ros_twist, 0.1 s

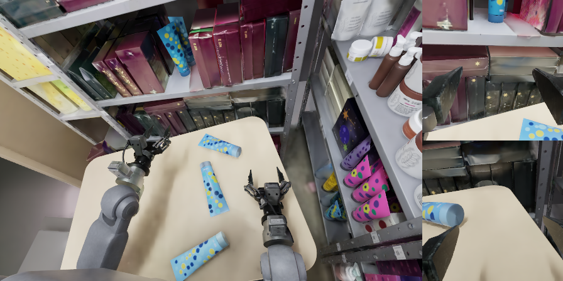R 424 -209 88, 95 14 -26, 15 -99 1, 88. L 523 163 219, 99 -6 -12, -5 -100 5, 73. Camera 148 -206 728, 51 27 -82, 14 -96 -23

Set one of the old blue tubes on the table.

right_twist: {linear: {x: 0.000, y: 0.000, z: 0.000}, angular: {x: 0.00, y: 0.00, z: 0.00}}
right_gripper: {position: 0.088}
left_twist: {linear: {x: 0.185, y: -0.046, z: 0.127}, angular: {x: 0.03, y: 0.13, z: 0.14}}
left_gripper: {position: 0.072}
